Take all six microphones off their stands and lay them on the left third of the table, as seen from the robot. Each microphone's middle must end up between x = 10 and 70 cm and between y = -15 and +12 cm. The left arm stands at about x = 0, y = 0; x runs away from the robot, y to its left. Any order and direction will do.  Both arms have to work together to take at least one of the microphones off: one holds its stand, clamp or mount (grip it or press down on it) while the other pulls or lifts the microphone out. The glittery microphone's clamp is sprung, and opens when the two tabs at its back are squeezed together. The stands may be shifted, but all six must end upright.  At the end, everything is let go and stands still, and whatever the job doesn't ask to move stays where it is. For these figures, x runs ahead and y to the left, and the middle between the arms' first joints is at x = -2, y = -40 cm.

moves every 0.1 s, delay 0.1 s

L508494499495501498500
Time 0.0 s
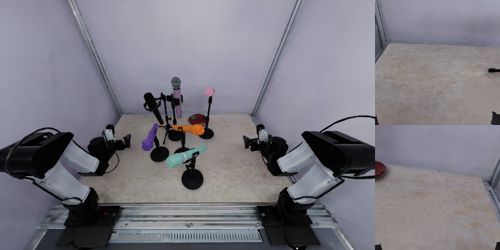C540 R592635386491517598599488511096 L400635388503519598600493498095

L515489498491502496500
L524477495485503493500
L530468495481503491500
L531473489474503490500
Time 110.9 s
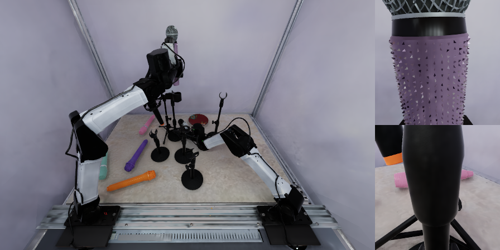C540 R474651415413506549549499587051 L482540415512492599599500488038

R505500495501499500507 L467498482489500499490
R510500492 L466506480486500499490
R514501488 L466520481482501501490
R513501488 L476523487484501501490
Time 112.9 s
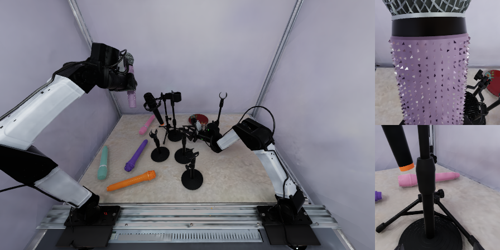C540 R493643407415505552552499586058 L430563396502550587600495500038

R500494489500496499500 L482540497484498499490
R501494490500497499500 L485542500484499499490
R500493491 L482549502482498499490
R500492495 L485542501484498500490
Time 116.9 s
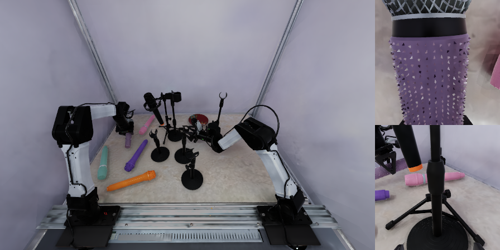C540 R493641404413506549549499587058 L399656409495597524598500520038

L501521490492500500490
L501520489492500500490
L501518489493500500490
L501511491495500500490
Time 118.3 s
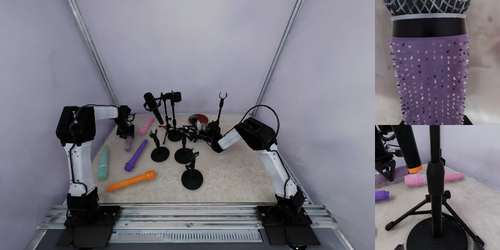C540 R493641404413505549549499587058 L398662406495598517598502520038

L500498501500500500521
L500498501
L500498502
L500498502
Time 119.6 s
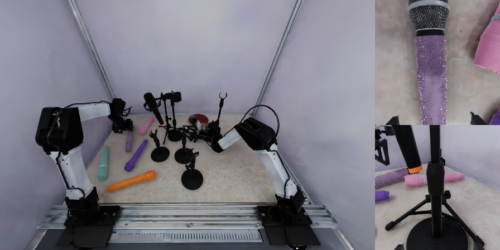C540 R493641404413505549549499587058 L401641403497592538598496517059

L526460497529510496500
L525459498530510496500
L526456499532510496500
L525454500533510496500
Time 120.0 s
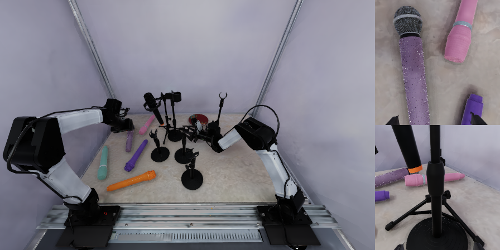C540 R493641404413505549549499587058 L408632398505581558599489507059

L526454499533510495500
L525454499533509495500
L525453498533509495500
L525453496533509495500
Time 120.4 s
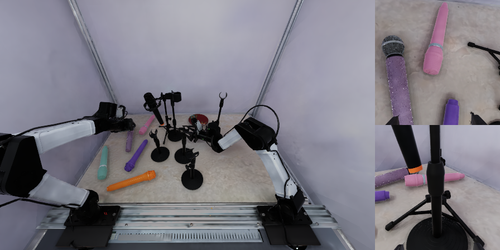C540 R493641404413505549549499587058 L414622395513563576599484496059

L525451495534510496500
L525450494534510495500
L525449493534509495500
L525448492534509495500
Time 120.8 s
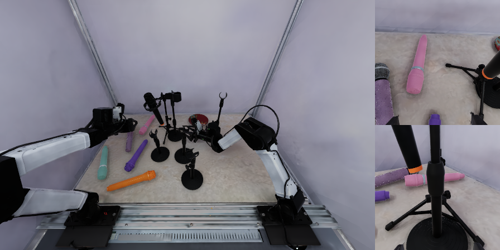C540 R493641404413505549549499587058 L421612391522541588597483484059

L526447491534509495500
L525446491535509495500
L526445493535508495500
L527444495535508495500
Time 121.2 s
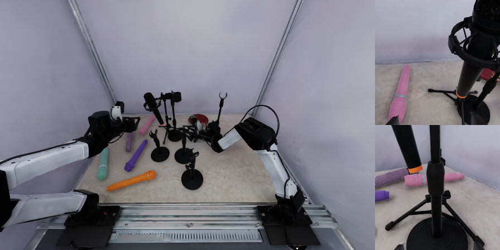C540 R493641404413505549549499587058 L429601388532516593594485471059

L530444503534508495500
L531448510533507495500
L521462509525504497500
L512465503520502497500
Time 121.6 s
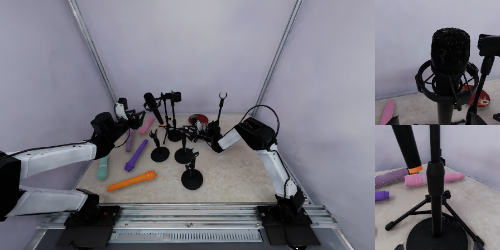C540 R493641404413505549549499587058 L438595392539497592591489461059

L503461497517501496500
L501463496515500496500
L501471496512500497500
L501476497510500498500
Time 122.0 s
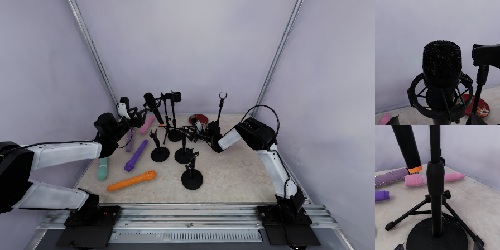C540 R493641404413505549549499587058 L439590392539488591591491460059

L501480497508500498500
L500486498506500499500
L500492499503500499500
hold
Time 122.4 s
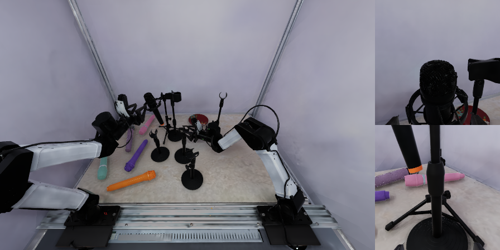C540 R493641404413505549549499587058 L439584391539481590591493459059

hold
L500503501
L500503501
L500503501
L500503501
L500503501
L500503501
L500503501
L500503501
L500503501
L500503500
L500503500
L500503500
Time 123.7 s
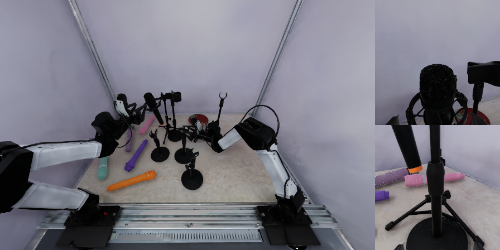C540 R493641404413505549549499587058 L439584391539480590591493459059

L500502500
hold
hold
hold
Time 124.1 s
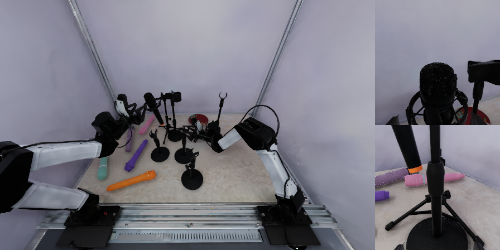C540 R493641404413505549549499587058 L439584391539481590591493459059

hold
L503499507500500500533
L506497513500500500533
L509495518500500500521
L509493518
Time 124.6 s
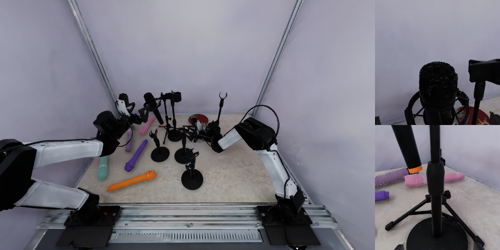C540 R493641404413505549549499587058 L441585394540482590591493459091

L508492517
L507493517
L507493518
L507494518
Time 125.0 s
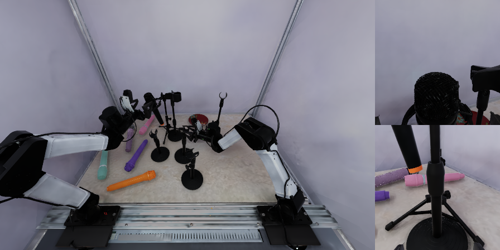C540 R493641404413505549549499587058 L443583399540482590591493458091

L507494516
L506495514
L505495512
L503496508
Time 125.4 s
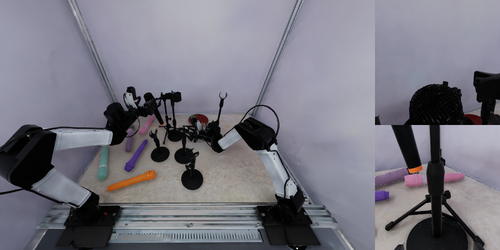C540 R493641404413505549549499587058 L446582404540482590591493458091

L502496507
L503497507
L503497509
L504497510
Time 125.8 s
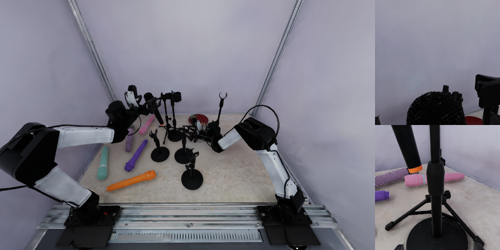C540 R493641404413505549549499587058 L446581406540482590591493458091

L503498507
L501497504
L500498502
L500497501
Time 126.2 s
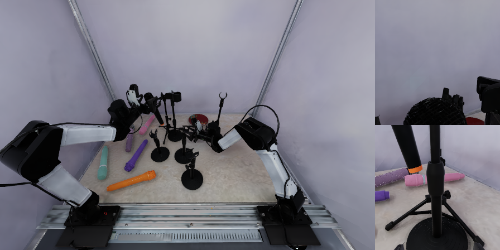C540 R493641404413505549549499587058 L447581408540482590591493459091

L500497501
L500497501
L500497501
hold
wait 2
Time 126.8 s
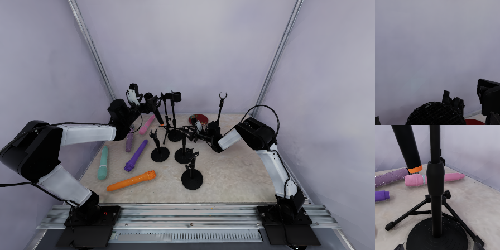C540 R493641404413505549549499587058 L447580408539481590591492459091

hold
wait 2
L500500500500500500460
L500500500500500500460
L500500500500500500460
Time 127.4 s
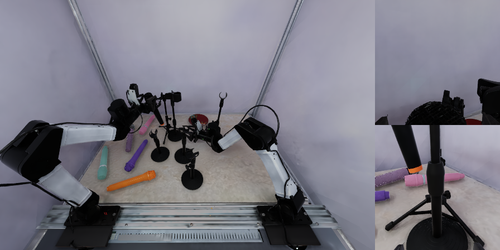C540 R493641404413505549549499587058 L447580408539481590591492459053

L500500500500500500460
L500500500500500500460
L500500500500500500460
L500500500500500500460
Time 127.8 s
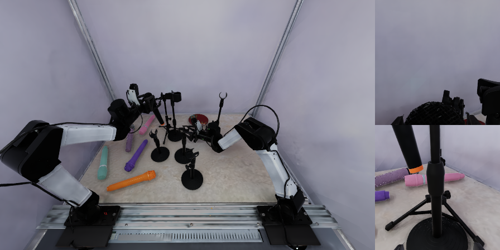C540 R493641404413505549549499587058 L447580408539481590591492459051

L499494499
L498488498
L496478496
L494467493
L490451489
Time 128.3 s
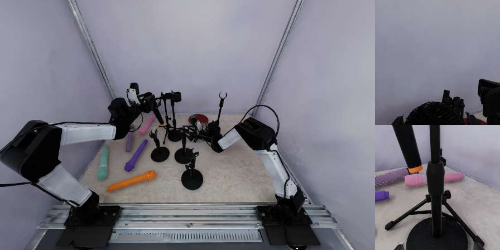C540 R493641404413505549549499587058 L447580409539485591591492459051

L487437485504500498490
L486426483505501498490
L485426482504501498490
L485430483502501499490
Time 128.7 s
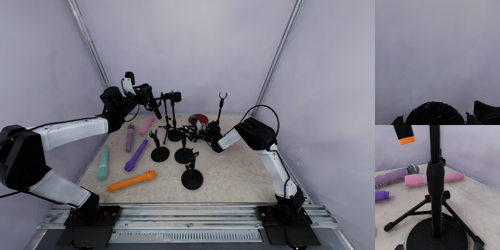C540 R493641404413505549549499587058 L445562406539482591591493460051

L486436483
L487440484
L487442484
L487442483
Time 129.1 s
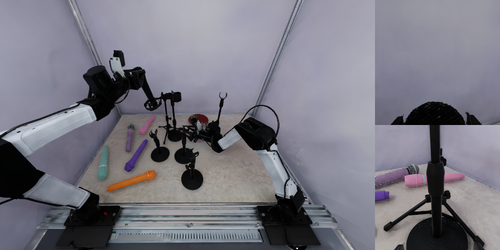C540 R493641404413505549549499587058 L442543404538482591591493460051

L486442482
L490460486
L494480492
L498503499497502500490
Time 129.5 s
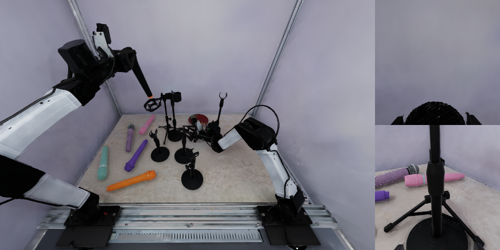C540 R493641404413505549549499587058 L439525399538478590591493460051

L500511502496502501490
L499506501
L498503500
L498502500
